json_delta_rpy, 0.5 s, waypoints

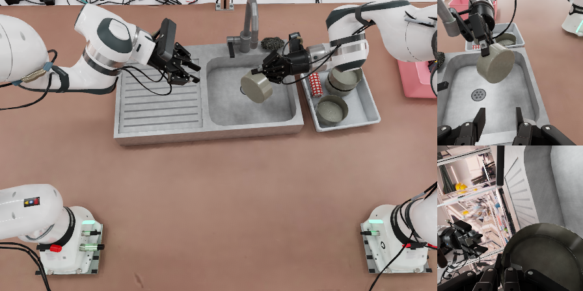R 491 -86 198, -13 97 -19, -26 -22 -94, 7. L 449 108 252, -4 -77 -64, -100 5 0, 42. Camera -99 33 1037, 36 1 -93, 0 -100 -1

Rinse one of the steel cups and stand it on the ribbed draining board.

{"right": {"position": {"x": -16.2, "y": -7.7, "z": 12.1}, "rotation": {"roll": 3.3, "pitch": 10.3, "yaw": -1.7}, "grip": 0.00}, "left": {"position": {"x": -0.2, "y": 0.2, "z": 0.1}}}
